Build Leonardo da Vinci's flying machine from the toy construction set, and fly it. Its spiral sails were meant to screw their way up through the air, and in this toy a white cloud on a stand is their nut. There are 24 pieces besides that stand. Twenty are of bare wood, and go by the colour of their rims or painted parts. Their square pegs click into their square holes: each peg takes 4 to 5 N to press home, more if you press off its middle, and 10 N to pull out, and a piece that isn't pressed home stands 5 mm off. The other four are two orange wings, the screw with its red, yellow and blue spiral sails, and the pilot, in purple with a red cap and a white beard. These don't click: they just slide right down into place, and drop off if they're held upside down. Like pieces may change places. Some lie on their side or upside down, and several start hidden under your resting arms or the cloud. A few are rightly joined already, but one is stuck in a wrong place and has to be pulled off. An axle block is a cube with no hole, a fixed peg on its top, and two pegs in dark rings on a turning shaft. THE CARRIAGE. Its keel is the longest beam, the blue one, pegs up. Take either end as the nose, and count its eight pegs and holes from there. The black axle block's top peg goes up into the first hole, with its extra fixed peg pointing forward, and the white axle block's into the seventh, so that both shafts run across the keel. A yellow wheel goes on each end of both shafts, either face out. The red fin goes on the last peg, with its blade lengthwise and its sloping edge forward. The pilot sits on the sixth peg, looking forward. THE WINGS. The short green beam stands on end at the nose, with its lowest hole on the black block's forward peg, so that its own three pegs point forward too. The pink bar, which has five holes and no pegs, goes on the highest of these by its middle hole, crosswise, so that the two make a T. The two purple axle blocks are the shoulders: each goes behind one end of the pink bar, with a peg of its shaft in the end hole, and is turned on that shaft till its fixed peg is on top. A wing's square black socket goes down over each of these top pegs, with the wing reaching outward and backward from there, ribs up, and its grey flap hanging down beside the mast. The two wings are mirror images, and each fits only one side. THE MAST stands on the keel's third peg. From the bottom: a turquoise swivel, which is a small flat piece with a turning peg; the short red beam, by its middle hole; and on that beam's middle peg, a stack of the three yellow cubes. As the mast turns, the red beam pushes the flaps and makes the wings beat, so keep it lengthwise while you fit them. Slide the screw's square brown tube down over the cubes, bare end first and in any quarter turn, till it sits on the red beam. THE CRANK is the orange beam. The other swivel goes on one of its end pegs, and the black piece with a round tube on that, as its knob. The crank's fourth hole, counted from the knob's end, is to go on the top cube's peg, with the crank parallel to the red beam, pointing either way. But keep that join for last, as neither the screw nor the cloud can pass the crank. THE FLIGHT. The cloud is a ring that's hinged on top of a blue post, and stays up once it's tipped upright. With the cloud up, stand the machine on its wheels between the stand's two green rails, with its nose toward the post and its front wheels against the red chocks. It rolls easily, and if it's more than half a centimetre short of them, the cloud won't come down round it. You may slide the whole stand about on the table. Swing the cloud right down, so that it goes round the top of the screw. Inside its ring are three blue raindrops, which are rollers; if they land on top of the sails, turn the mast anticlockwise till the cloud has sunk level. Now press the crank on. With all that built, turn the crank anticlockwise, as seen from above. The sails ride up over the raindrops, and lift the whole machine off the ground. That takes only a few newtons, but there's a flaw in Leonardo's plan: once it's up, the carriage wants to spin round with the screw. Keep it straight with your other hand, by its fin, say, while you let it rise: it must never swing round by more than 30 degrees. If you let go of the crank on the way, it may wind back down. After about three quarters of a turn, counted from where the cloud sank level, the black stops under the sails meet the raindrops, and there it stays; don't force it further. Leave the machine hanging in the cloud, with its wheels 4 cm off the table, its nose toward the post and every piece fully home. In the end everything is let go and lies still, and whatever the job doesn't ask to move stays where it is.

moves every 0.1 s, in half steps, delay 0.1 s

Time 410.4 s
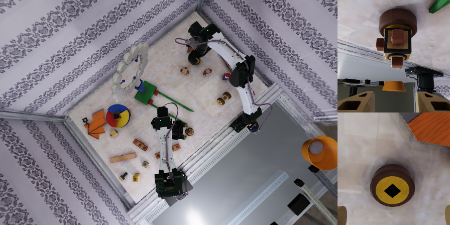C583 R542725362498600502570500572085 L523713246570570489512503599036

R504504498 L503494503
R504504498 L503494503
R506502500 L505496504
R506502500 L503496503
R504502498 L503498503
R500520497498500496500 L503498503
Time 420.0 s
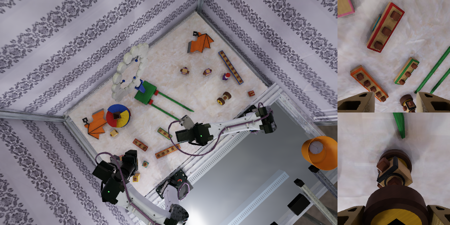C583 R530715245499600499578501563051 L454696218515591539498461592036

R500514500
R500514503
R500510503
R502506504
hold
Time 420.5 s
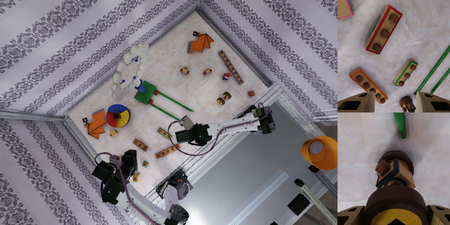C583 R530717245499600499578501562051 L454696218515591539498461592036

R502498504
R503498503
R503498503
R502498504
R502498504
R505498504
R502498504
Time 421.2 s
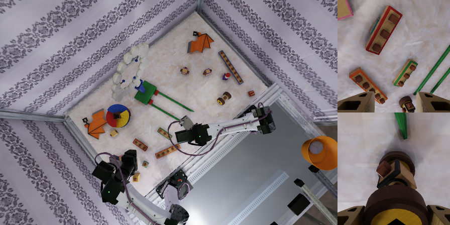C583 R530718245499600499579501562051 L454696218515591539497460592036

R502498504
R503498505
R502498504
R503498503
R503498503
R503498505
R503498505
R503498505
R503498505
R503498505
R502498504
R502496504
R500496503
R500496503
R500496503
R500496503
R500496503
R500496503
R500496503
R500496503
R502496501
R502496501
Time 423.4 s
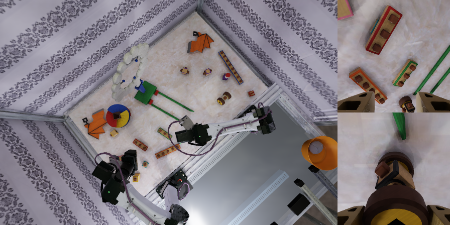C583 R530718245499600500579501562051 L454696218515591539497460592036

R502496501
R500496500
R500496500
R500496500
R500496500
R500496500
R500496500
R500496500
R500496500
R499500504499504502490
R496504507499508502490
R494508510499512502490
R492506509500510503490
R492506506500508503490
R493508505500506503490
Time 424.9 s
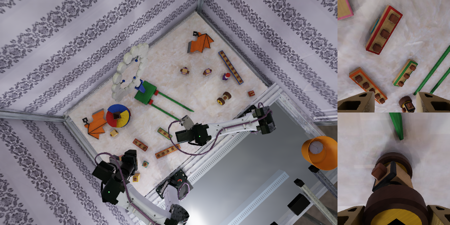C583 R530719245499600500580500560051 L454696218515591539497461592036

R492508506
R494510508
R492510506
R493510505
R493510505
R495510506
R495510506
R495510506
R495510506
R495510506
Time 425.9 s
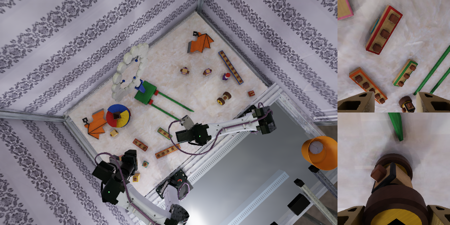C583 R530720245499600500580501560051 L454696218515591539497461592036

R495510506
R495510506
R496504505
R496498505
R496486505
R496472505
R490474502
R487476503
R492484501
R497490500
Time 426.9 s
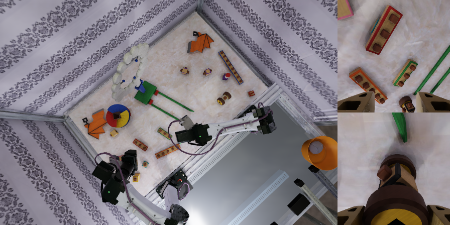C583 R528718245496600500581503559051 L454696218515591539497461592036

R498496509
R497498513
R497500513
R497502513
R497506510
R498508509
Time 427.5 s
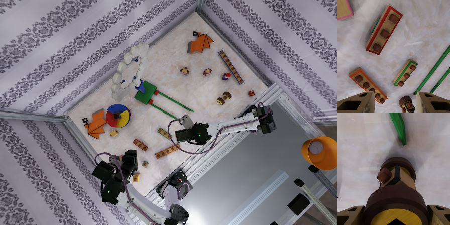C583 R528718246496600500582503558051 L454696218515591539497461592036

R499510507
R498512506
R498516506
R498518506
R498520506
R498518506
R498514506
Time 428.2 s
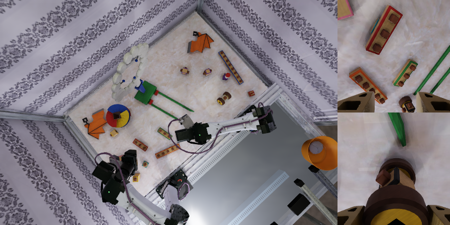C583 R528719246496600500582503558051 L454696218515591539497461592036

R498514506
R498512506
R499512507
R499512507
R499512507
R499512507
R498512506
R499512504
R500510503
